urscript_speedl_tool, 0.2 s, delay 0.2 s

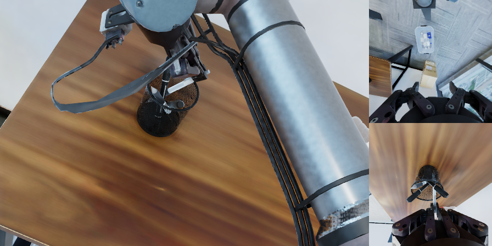R 223 578 516, 68 73 0, 1 0 100, 8. L -454 438 197, 0 88 48, -100 1 -3, 88. Camera 706, 27 79 55, 95 -32 0

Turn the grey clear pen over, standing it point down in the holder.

speedl(in_tool([-0.006, -0.001, -0.016, 0.01, 0.01, -0.02]), a=5) # right
rq_move(162) # right
speedl(in_tool([0.000, 0.000, 0.000, 0.00, 0.00, 0.00]), a=5) # left
rq_move(0) # left
